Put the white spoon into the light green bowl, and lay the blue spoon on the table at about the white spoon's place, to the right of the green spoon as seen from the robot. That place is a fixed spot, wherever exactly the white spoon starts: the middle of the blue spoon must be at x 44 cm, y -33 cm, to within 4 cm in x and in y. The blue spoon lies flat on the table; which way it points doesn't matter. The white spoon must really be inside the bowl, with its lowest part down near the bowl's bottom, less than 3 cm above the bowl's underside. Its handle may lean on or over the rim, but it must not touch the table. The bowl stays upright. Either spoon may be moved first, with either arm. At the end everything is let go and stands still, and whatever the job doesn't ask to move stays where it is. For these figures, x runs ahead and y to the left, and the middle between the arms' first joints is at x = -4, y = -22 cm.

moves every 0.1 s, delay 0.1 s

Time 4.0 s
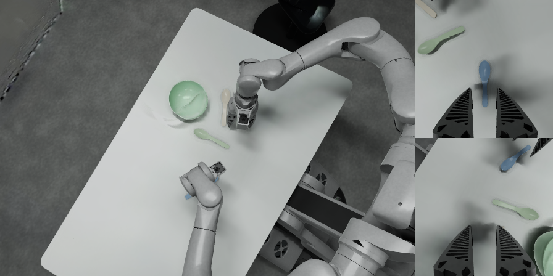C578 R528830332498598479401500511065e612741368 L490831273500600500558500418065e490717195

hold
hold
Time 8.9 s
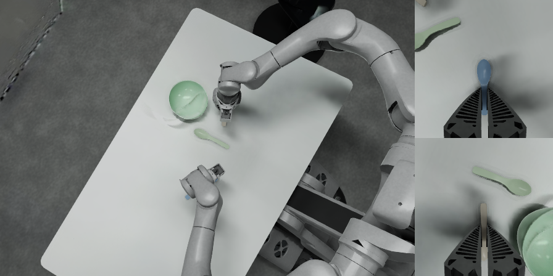C578 R515839350500600499400500509013e593725369 L491840272501600500559500419013e490717198

R500500500500500500495
R500485500 L500489500500500500504
R499470500 L500478500
R490458500496506503490 L501467506500501500500e494473504
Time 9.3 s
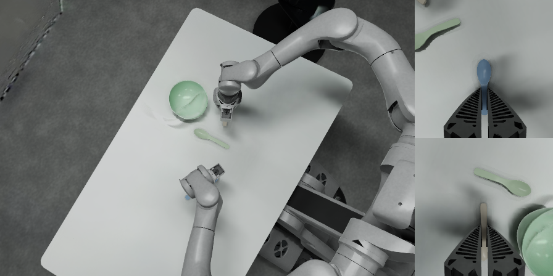C578 R516836350500600499400500509013e593723370 L491837272501600500558499419013e490716197

R484454501493512506490 L502463509500502500500e493469508
R483458503492515507504 L498458521501504502500
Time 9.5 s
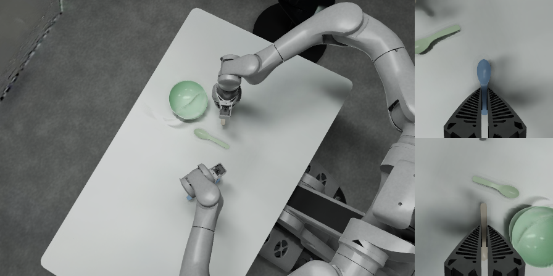C578 R514828349497600495401498514013e594720371 L492832272502600499558498418013e489711198

R482462503492516507500e512486509 L503462524501505501500
R489479503496510504500e507490505 L505478515500503500500
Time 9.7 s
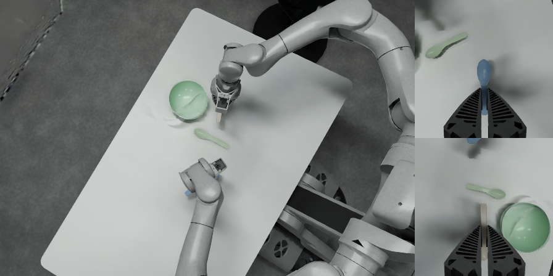C578 R510819349492599489403495525013e597718373 L492824276501600500555499417013e488707200

R494491505500503502490 L502491506e498490507
R498498501 L502499501e499493503
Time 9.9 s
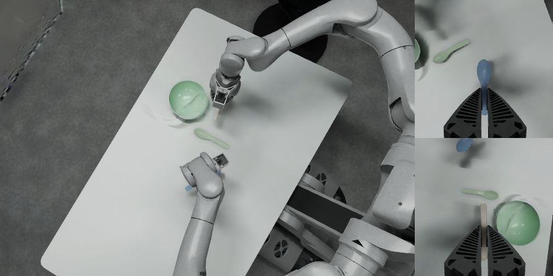C578 R509816350489599488405494530013e598716374 L493821278501600499554499416013e487704202

R498499500500500501504 L499498502
hold
